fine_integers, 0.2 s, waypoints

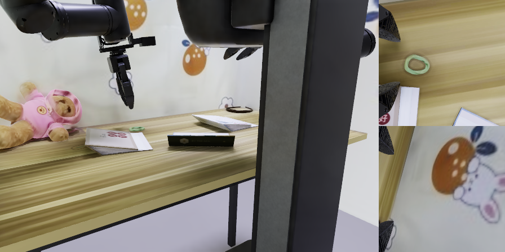R 381 -323 226, 78 25 -57, 29 -96 -3, 92. L 376 113 84, -3 -18 -98, -98 18 0, 60. Camera -481 440 240, 81 -53 -24, -55 -83 0
38056,-32343,22580,-26290,-3642,-13653,9240,37638,11267,8381,19214,-23016,1771,6037

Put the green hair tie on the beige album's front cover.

38056,-32343,22580,-26290,-3642,-13653,9240,37671,11277,8354,19225,-23020,1780,5932
